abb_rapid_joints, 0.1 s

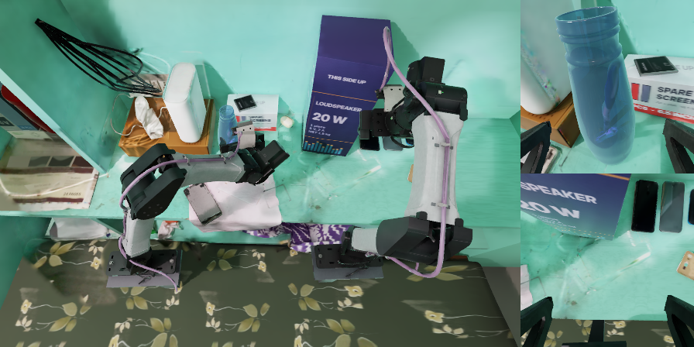R joints -13 75 90 -80 -5 -11, 270 -360 304, 44 -2 -90, -2 -100 1, 90. L joints -59 117 78 -22 -73 -53, 356 25 165, 89 36 -27, 35 -93 -11, 90. Camera -156 -25 875, 47 -3 -88, -3 -100 1
T_ROB_R: MoveAbsJ [-13.5,74.6,89.9,-79.8,-5.1,-11.5], vmax, fine, tool0;
T_ROB_R: g_MoveTo 89.6;
T_ROB_L: MoveAbsJ [-59.3,116.7,77.8,-22.4,-72.7,-53.4], vmax, fine, tool0;
T_ROB_L: g_MoveTo 89.6;

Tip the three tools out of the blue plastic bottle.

T_ROB_L: MoveAbsJ [-59.4,120.1,78.9,-20.5,-79.3,-57.9], vmax, fine, tool0;
